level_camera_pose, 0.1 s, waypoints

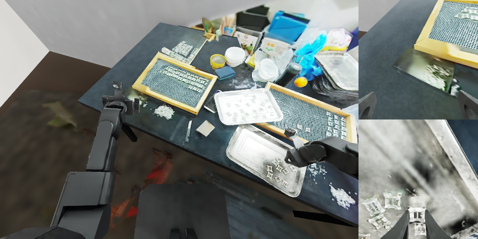R 464 580 134, 0 100 0, 95 0 30, 19. L -249 505 394, -8 52 85, 99 14 0, 99. Base. Camera 603, 0 87 49, 100 0 0
R616645283500600500595500530019 L438626348492552585599514500099 B500500500

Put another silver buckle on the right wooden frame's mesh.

R617641283500600500595500530012 L438627348492552585599514500099
